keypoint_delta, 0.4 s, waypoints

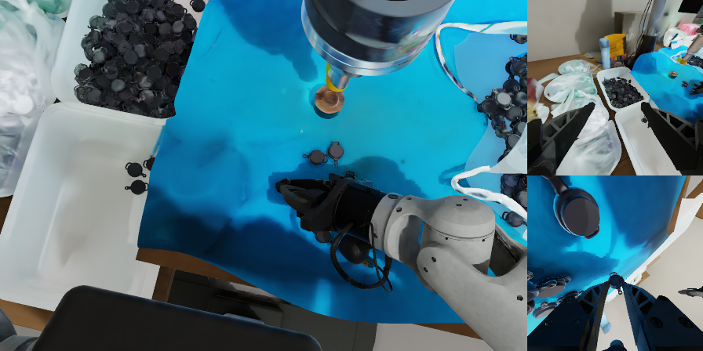R 35 710 150, -73 56 40, -69 -57 -45, 24. L -399 523 231, 47 59 66, 82 -2 -57, 82. Camera 740, 0 97 23, 100 0 0

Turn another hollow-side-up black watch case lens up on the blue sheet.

R499500499489475516511524487
